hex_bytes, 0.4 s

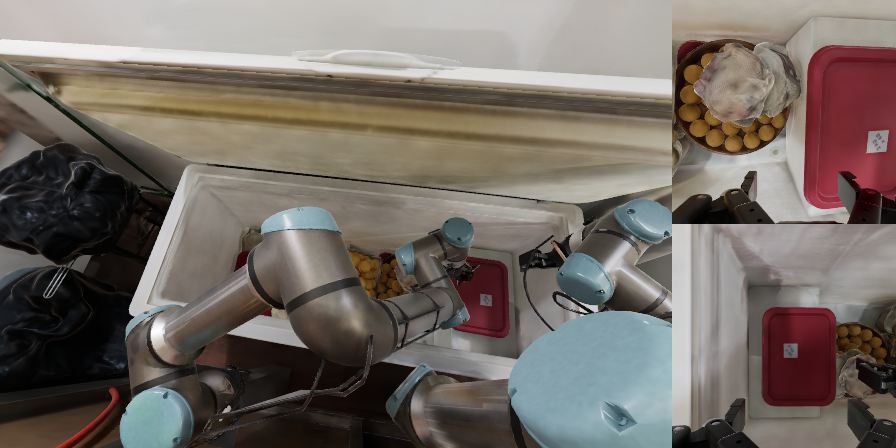R 470 795 178, -2 100 -4, -99 -1 17, 88. L 289 1003 195, 13 97 -21, 97 -17 -16, 74. Camera 1456, -6 92 38, 100 7 0

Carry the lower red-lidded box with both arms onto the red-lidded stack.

8008008008008008000008006E57DE8437F27F528E
